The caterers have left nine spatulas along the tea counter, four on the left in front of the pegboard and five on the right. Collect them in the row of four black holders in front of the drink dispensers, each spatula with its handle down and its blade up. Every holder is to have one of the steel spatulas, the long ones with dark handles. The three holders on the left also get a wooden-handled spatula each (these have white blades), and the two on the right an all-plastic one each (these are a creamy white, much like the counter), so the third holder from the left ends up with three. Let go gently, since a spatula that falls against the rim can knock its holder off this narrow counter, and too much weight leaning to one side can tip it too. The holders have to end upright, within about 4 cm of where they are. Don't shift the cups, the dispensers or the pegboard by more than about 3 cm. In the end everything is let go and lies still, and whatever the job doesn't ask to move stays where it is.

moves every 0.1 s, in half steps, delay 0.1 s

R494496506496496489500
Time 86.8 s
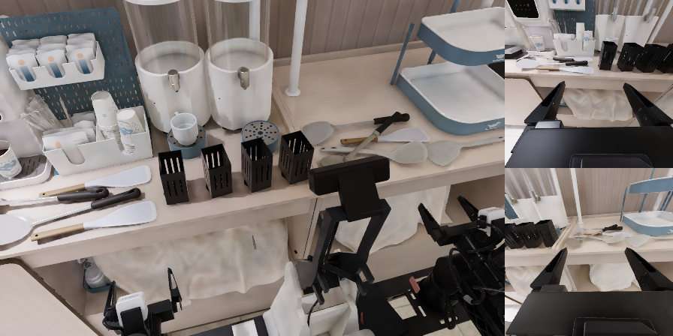C548 R606658369475497597597507525101 L445661326472505596596501528100

R488490510494494479500
R481486518490490467500
R478480525488488462500
R473482535487486456500
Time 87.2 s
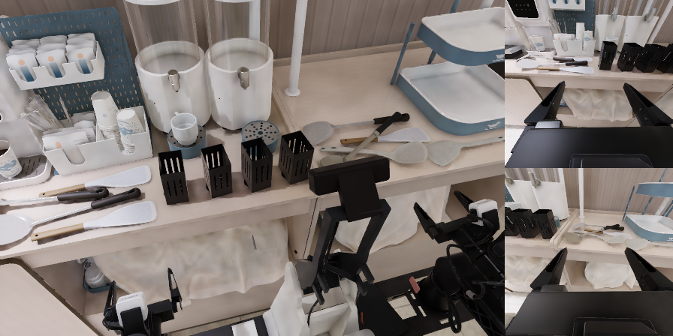C548 R603657372471506595595491530101 L445661326472505596596501528100

R470482540485482452500
R478484551485484452500
R475484554485480450500
R481488562485484450488
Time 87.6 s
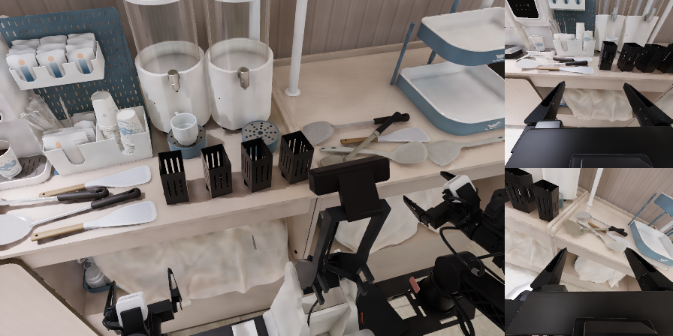C548 R597654379463525589582463544101 L445661326472505596596501528100

R478490565487480452488
R477492568487478452485
R482496570487478452491
R483496576488476454487
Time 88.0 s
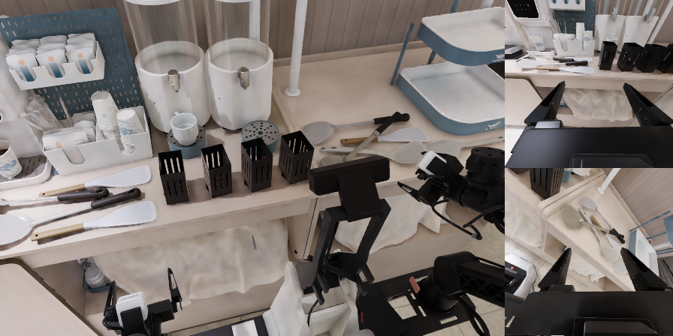C548 R593653391464546581557442558085 L445661326472505596596501528100

R488500579488476454491
R492502582490476453487
R493504581490476453491
R494508583490476453487
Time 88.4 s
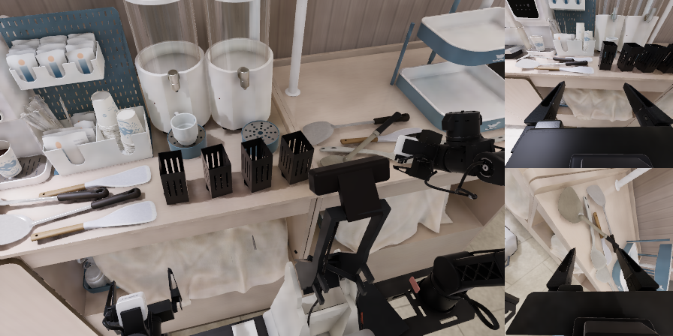C548 R591654405468563571523432570069 L445661326472505596596501528100

R495510585490474455491
R497512585490472455489
R498514584490472455492
R499518586492472454500
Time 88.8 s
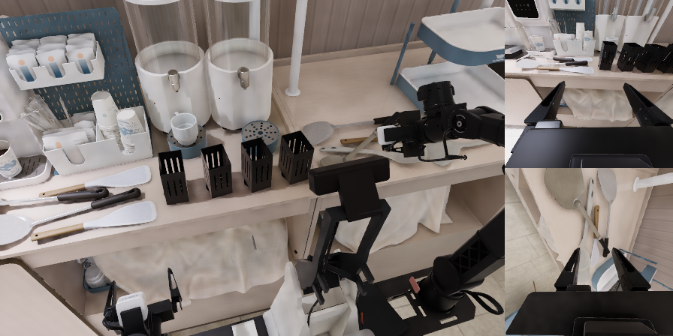C548 R591656421479576562486435575054 L445661326472505596596501528100

R499522586492472454500
R500530584490472455500
R500534582491470457500
R500542575492474461500
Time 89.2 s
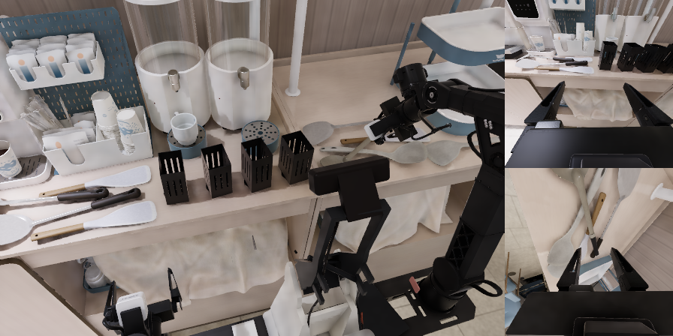C548 R592661437494584554451450572052 L445661326472505596596501528100

R500548569494478466500
R500558548496486480500
R501564529498496494500
R502542512
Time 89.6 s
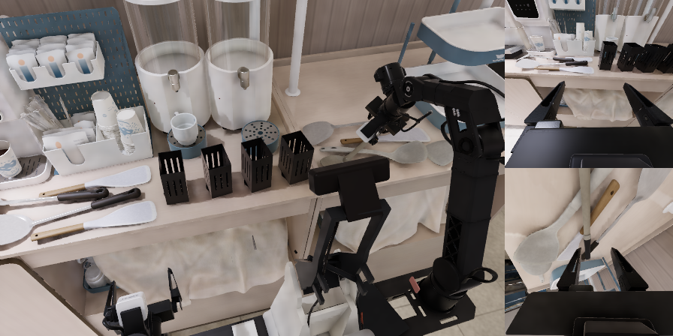C548 R591670448503585552434463565052 L445661326472505596596501528100

R503516503
R503502503
R503500503
R503498503
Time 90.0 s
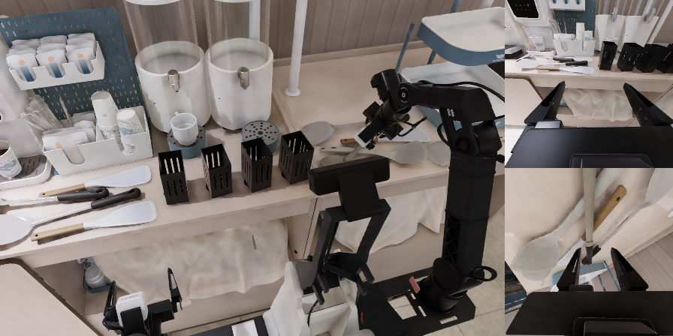C548 R591674448504586551434464566052 L445661326472505596596501528100

R503498503
hold
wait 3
R504518507497500497495
R507538510494502494495
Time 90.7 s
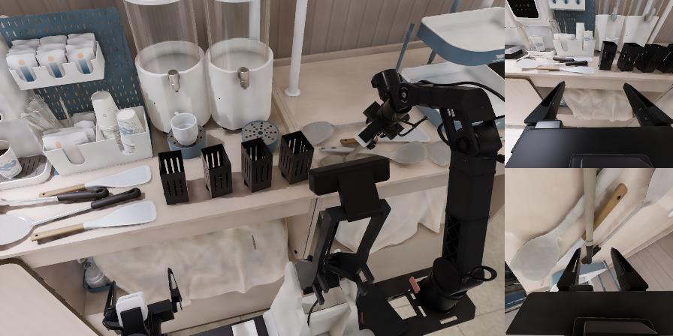C548 R592675449504586551433464566051 L445661326472505596596501528100

R507552515494504494492
R504554513494502495494
R504544511496502499494
R505538509
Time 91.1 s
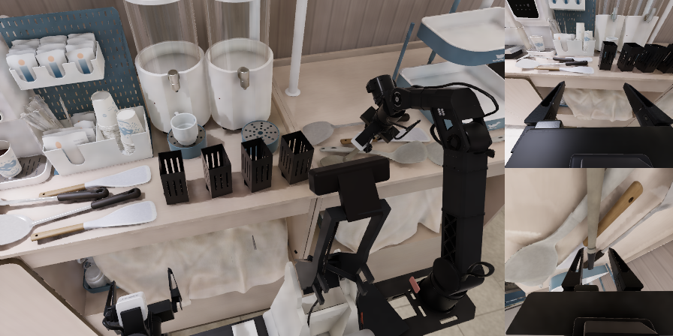C548 R593682452507587549433468567042 L445661326472505596596501528100

R502528508
R502522506
R501514502
R500508500
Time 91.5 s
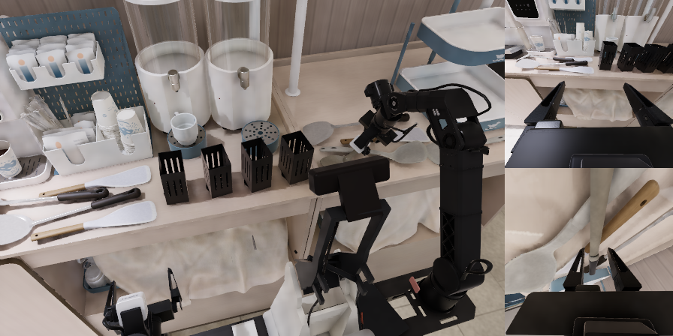C548 R593687454508587548434468568040 L445661326472505596596501528100

R499504498
R499504498
R499504498
R499504498500498500460
R499502498500500500460
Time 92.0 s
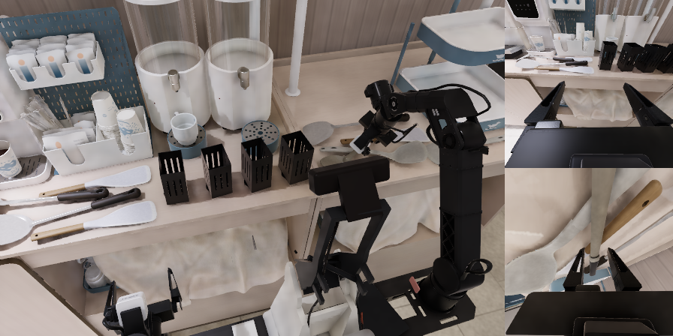C548 R593687454508587548434469568033 L445661326472505596596501528100

R499502498500500500475
R500500500500500500485
R500500500500500500485
R500500500500500500485
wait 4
R500472500 L491494505495494491500
R502444499 L480488510491488484500
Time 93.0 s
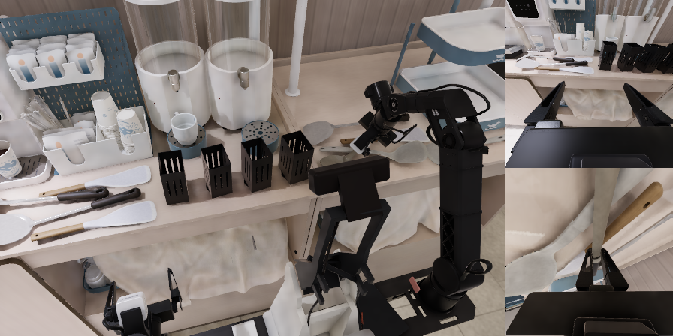C548 R593687453508588547433470568016 L445661326472506596596500528100

R485412500505504509490 L470480518487482477500
R471390501512510519490 L468478524485480471500
R445384492515516535490 L461474537481476466500
R425390481513520544490 L453474544481472464500
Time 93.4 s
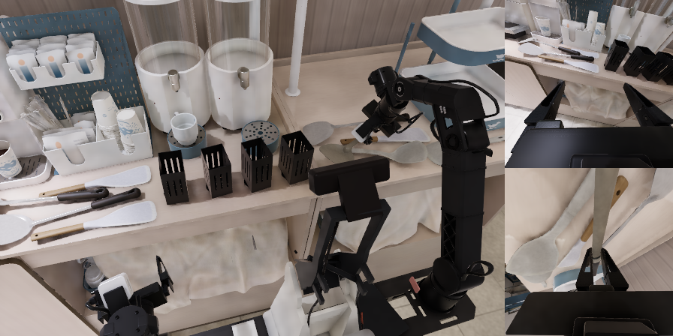C548 R591674451503588547441464572016 L439658329462520590590486541100

R415398474514520546490 L444476550480472462493
R410402471513520548490 L434478551481468460493
R406404466511518549490 L427484556481466460487
R405404464510518547490 L434488564481470460490
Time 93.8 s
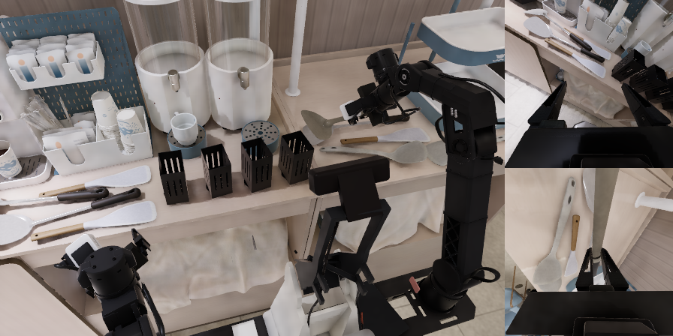C548 R574656446483583553469444577016 L428654339454543578573469560092

R403406463509518550490 L428492566483468459486
R400406461509518550490 L427494568484470461490
R400408461509516550490 L423498570484470461486
R400408459507516550490 L424502571486470460490
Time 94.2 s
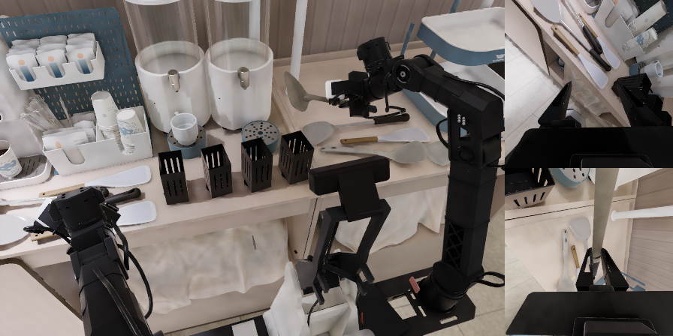C548 R556641439466573560503437578016 L415652352454564562547459578075

R404410458503516551490 L422508574488468460486
R404412458503516551490 L422512574488468460490
R406418458501516552490 L425518571488470462485
R404422454501516552490 L427522568491470463490
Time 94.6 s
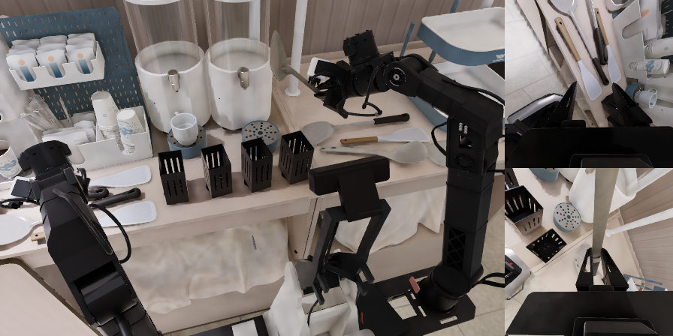C548 R537627431453559565535445576016 L401654365463581546516457589057

R404434454497516551490 L433526562492472467494
R404444452495514552490 L436532559493472469500
R406458451492514549490 L445538552493474471500
R409470448489514547490 L449544547494476473500
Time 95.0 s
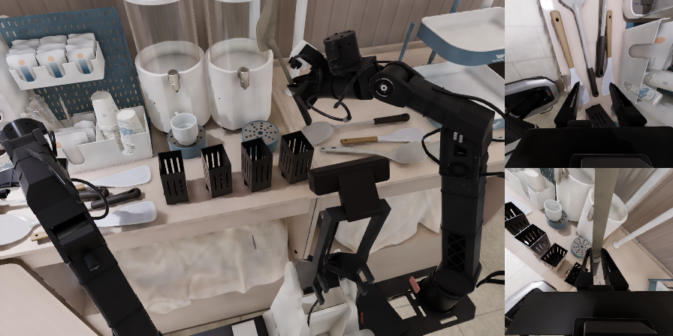C548 R520616423444544570562466571016 L389660377476591535487462591049

R418478450488512543490 L461552537493480477500
R430484455489512539490 L468556531494482479500
R445488463490510530490 L482560518490490482500
R455490468493506525490 L490562509488498489500
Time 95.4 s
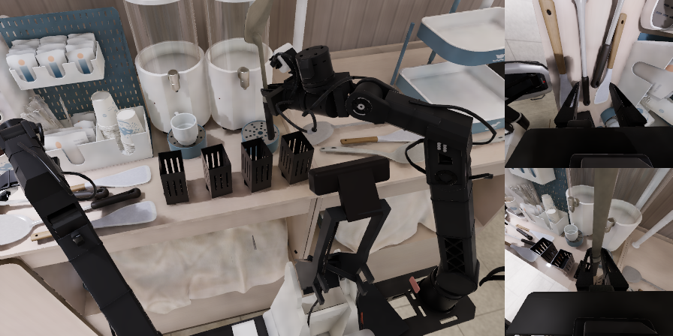C548 R505615414441536572575492565016 L382670384487595527469470590049

R475488480496502516490 L499538502492500494500
R493486492500500508490 L500512500
R499486498
R502486499
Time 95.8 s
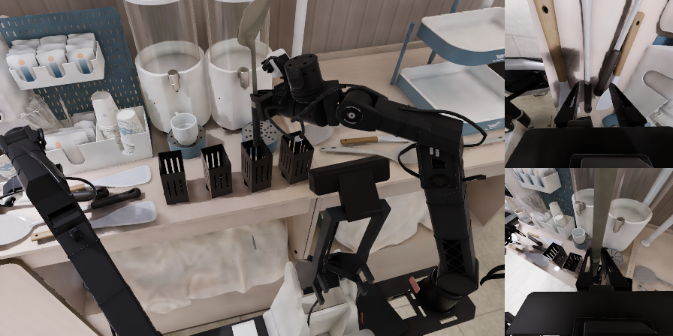C548 R500615411440534572577499564016 L381677384491597523467476591049

R502484499
R502484499
R502486499
R502490499
